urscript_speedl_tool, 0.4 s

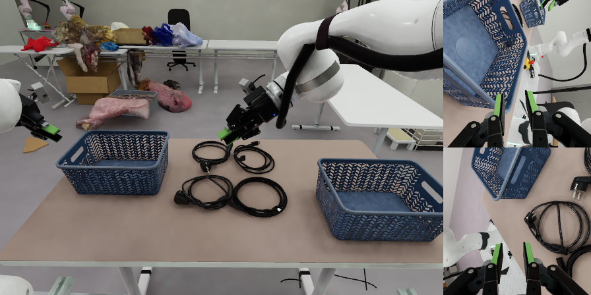R 16 359 600, -78 60 -18, 48 76 43, 34. L -509 379 645, 89 39 -24, 28 -88 -38, 34. Camera 571, 1 55 84, 100 -1 0

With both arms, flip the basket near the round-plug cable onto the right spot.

speedl(in_tool([0.156, -0.014, 0.191, 0.49, 0.41, 0.61]), a=5) # right
rq_move(155) # right
speedl(in_tool([0.001, -0.080, -0.030, -0.52, 0.45, -0.51]), a=5) # left
rq_move(156) # left
